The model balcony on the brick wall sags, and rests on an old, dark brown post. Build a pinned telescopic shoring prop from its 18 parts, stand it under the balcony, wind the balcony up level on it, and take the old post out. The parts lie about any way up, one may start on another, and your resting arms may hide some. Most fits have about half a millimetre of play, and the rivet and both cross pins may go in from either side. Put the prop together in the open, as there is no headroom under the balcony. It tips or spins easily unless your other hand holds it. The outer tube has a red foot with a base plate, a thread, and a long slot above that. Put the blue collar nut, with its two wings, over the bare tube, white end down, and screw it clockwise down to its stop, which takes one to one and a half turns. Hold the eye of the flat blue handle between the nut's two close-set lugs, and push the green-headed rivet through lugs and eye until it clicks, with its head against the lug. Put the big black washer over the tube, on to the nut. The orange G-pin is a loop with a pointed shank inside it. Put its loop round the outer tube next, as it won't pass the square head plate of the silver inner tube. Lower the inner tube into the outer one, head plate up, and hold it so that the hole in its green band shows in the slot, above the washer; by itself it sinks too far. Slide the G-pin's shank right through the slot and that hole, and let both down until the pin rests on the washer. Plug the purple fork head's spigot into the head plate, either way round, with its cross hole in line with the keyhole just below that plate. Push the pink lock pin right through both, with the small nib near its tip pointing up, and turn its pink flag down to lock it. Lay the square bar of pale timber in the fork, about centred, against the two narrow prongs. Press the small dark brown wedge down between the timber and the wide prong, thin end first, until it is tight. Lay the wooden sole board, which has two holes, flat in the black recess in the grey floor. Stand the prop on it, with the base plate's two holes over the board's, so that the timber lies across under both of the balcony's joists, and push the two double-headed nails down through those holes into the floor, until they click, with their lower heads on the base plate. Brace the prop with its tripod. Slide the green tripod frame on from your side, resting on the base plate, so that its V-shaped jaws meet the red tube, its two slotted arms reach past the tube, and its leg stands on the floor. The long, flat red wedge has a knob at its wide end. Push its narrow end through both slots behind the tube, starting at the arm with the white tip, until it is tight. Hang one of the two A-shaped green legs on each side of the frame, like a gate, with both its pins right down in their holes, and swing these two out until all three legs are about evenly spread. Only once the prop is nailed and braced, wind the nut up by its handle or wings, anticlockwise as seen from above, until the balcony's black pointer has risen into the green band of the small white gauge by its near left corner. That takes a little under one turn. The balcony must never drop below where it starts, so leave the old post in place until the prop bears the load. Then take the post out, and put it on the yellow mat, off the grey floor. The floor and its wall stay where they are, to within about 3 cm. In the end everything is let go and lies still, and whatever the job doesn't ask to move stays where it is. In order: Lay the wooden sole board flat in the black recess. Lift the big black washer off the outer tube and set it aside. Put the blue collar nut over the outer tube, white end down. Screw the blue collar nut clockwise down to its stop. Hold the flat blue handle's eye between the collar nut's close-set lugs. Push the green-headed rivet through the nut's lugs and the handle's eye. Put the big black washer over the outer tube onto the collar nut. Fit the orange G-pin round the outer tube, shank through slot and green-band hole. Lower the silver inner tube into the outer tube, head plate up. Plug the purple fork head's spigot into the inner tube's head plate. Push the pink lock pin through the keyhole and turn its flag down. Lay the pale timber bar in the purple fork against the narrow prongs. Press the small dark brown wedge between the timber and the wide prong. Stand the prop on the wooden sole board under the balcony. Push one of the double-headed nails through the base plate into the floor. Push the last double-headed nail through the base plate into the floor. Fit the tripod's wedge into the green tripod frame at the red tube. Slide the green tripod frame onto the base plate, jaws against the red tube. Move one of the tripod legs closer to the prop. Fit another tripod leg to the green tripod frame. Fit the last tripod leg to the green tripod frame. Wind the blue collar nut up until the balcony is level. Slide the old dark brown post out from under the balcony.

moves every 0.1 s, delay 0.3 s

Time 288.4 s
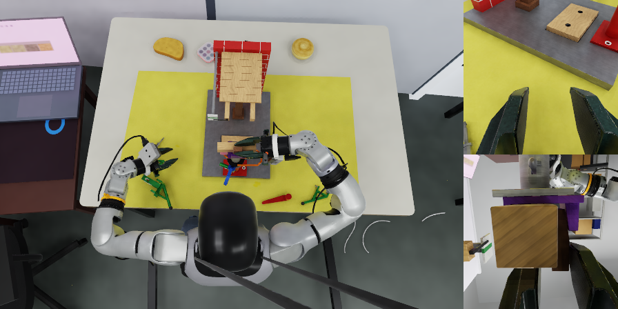C573 R505692315404526500499500400020e575689280 L458737326578543546552499414034e422706261

R525485499
R530481498502500502500
R530479500497502508500
R528480503492503514500
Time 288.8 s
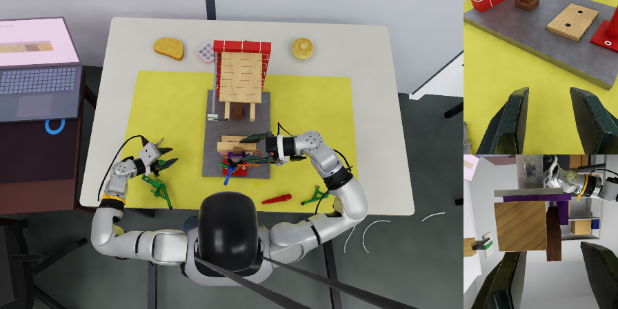C573 R510691314404527500500498400043e577687277 L458737326578543546552499414034e422706261

R523483506489505517500
R519485507488506518500e503497491
R516487508488506518500
R516490509487506519500
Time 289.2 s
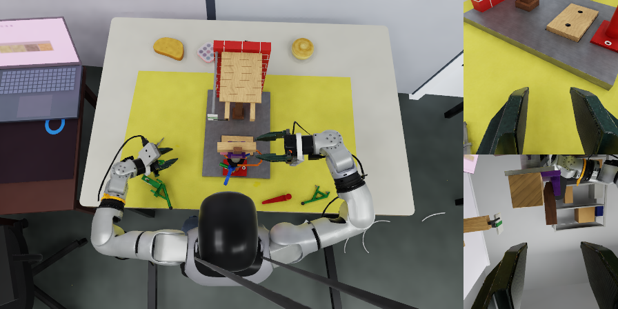C573 R518686314402520501498493400043e578685273 L458737326578543546552499414034e422706261

R516494510486506518500
R516493509486507518500
R515494509486508516500
R515496510485508516500
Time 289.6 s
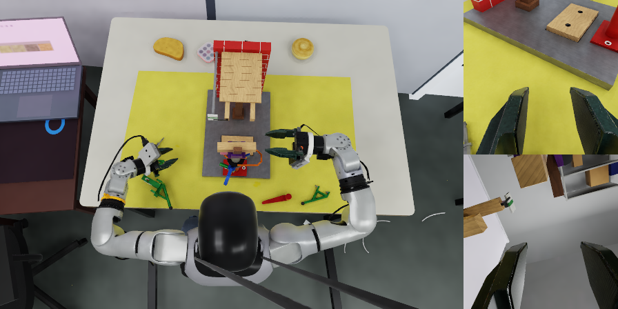C573 R525683317400497507494473404043e579686270 L458737326578543546552499414034e422706261

R514497511485508515500
R515499511484508514500
R515501511483508513500
R514502512482508513500
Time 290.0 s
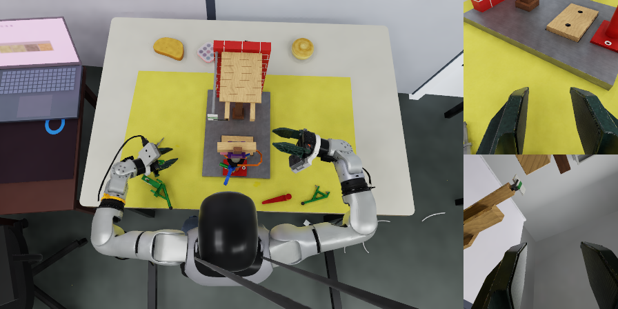C573 R529682320403483516493457410043e580687268 L458737326578543546552499414034e422706261

R514503512482508513500
R514504511482508512500
R513506509482508512500
R512508508481508512500
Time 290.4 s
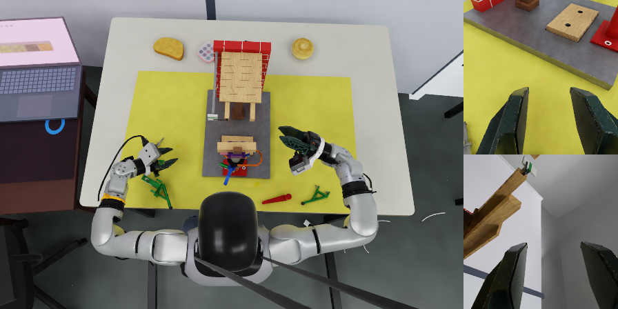C573 R534683324410471532494435424043e580687266 L458737326578543546552499414034e422706261

R511510507481507512500
R510510507481506512500
R510512506481506511500
R510514505481506511500
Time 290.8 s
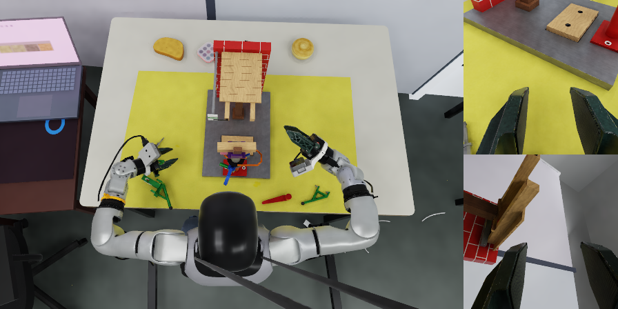C573 R538687328418469548497419442043e581686264 L458737326578543546552499414034e422706261

R509516504480506511500
R508518504480505511500
R508519503480505511500
R508519502480505511500
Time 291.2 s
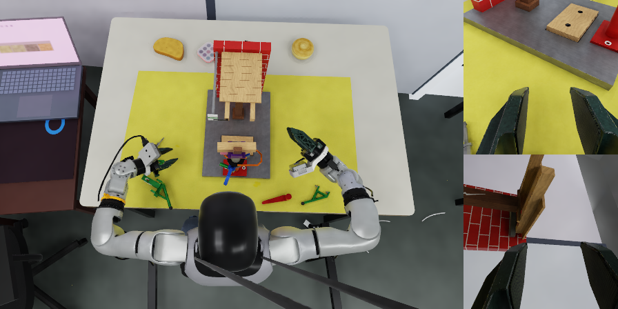C573 R542692330426471561505407462043e581685263 L458737326578543546552499414034e422706261

R506520500479504512500
R505520499480504512500
R504521497480503512500
R503522496480503512500
